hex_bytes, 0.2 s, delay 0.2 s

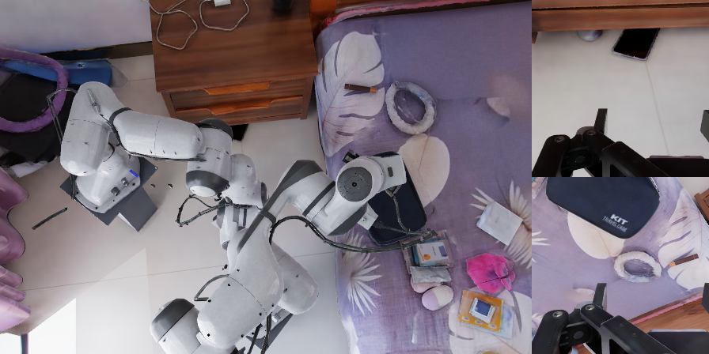R 271 1470 472, 28 88 38, -80 0 60, 89. L -115 2195 664, -1 55 84, 100 0 2, 89. Camera 2303, 0 96 29, 100 0 0

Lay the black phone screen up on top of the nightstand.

80080080080080080000086A7EE95578B78E865008
